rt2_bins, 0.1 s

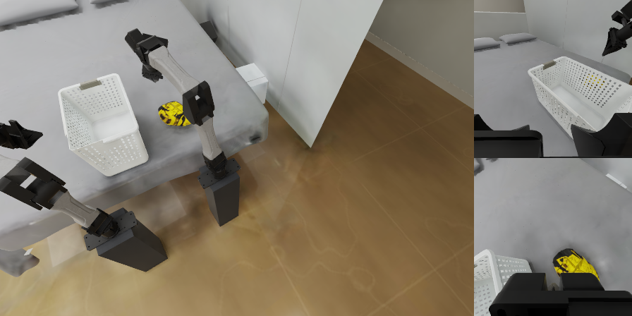R 399 -177 274, 61 -18 -77, -54 -81 -24, 0. L 344 307 292, 65 -67 -35, -72 -70 2, 74. Camera -477 -45 962, 44 -28 -85, -53 -85 1

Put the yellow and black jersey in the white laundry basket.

0 128 128 130 128 127 129 255 128 128 128 128 128 128 0
